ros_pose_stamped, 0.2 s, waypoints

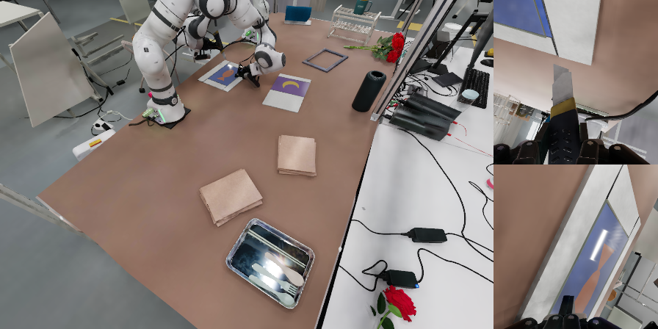R 119 -36 23, -88 -4 -48, -41 -46 79, 0. L -84 85 106, 23 86 -47, -94 7 -33, 33. Camera 819 -1102 767, -30 51 -80, 87 50 -1
right_pose: {position: {x: 0.1187, y: -0.0357, z: 0.0228}, orientation: {x: 0.740, y: -0.440, z: -0.425, w: 0.280}}
right_gripper: {position: 0.0000}
left_pose: {position: {x: -0.0844, y: 0.0852, z: 0.1057}, orientation: {x: -0.643, y: 0.565, z: 0.231, w: 0.462}}
left_gripper: {position: 0.0325}

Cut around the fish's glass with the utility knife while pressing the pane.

right_pose: {position: {x: 0.1153, y: -0.0341, z: 0.0059}, orientation: {x: 0.741, y: -0.444, z: -0.417, w: 0.283}}
left_pose: {position: {x: -0.0848, y: 0.0839, z: 0.1043}, orientation: {x: -0.643, y: 0.567, z: 0.232, w: 0.460}}
left_gripper: {position: 0.0000}
